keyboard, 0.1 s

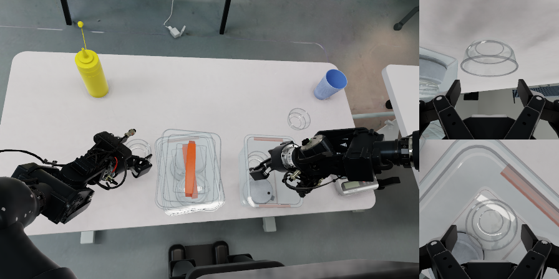R 298 788 237, -17 97 19, 74 0 68, 87. L -74 796 266, 42 70 57, -81 1 59, 87. Camera 851, 16 92 35, 99 -17 0

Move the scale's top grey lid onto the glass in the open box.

R> r21 w1
